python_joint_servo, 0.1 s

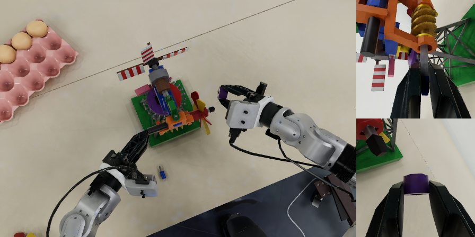R joints -34 -63 35 -10 19 13 9, 361 -128 95, 75 50 -43, 65 -44 63, 24. L joints -36 55 -41 1 28 -24 4, 324 58 114, 58 -80 -17, -25 2 -97, 8. Camera 141 53 829, 26 -9 -96, -33 -94 0
right.servo_j([-0.599, -1.097, 0.611, -0.176, 0.338, 0.235, 0.166])
right.gripper.move(0.024)
left.servo_j([-0.635, 0.959, -0.723, 0.024, 0.485, -0.422, 0.072])
left.gripper.move(0.008)

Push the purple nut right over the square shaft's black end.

right.servo_j([-0.536, -1.146, 0.621, -0.139, 0.173, 0.009, 0.106])
right.gripper.move(0.000)
left.gripper.move(0.000)
